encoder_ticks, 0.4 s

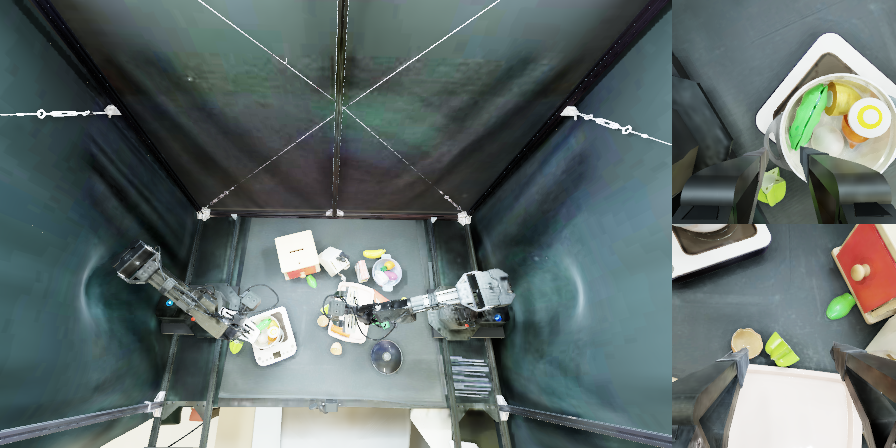R joints 8 2 29 -49 23 50, -6 4 143, 20 68 -71, 98 -9 18, 62. L joints -35 -29 49 13 72 -100, -66 300 134, 20 -10 -97, -50 -87 -1, 24. Camera -206 11 1261, 43 -1 -90, 1 -100 2
2137,2073,2373,1490,2311,2617,62,1651,1713,2609,2201,2869,909,24

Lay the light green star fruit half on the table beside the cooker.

2137,2073,2373,1490,2311,2617,62,1656,1717,2599,2202,2867,914,25
